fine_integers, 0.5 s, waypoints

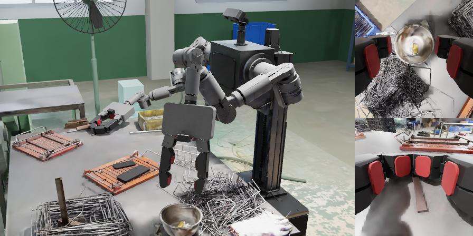R 697 -420 25, 78 56 -27, 58 -81 -2, 1. L 532 588 182, 20 24 -95, 74 -67 -2, 106. Camera 949 1676 859, -32 -88 -34, -94 34 0
69658,-42037,2478,-21394,-6699,-16105,144,53219,58824,18178,-27179,-11937,-4223,10600

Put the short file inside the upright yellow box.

70099,-41519,2364,-21375,-6777,-16137,0,53213,58833,18159,-27168,-11960,-4217,10566
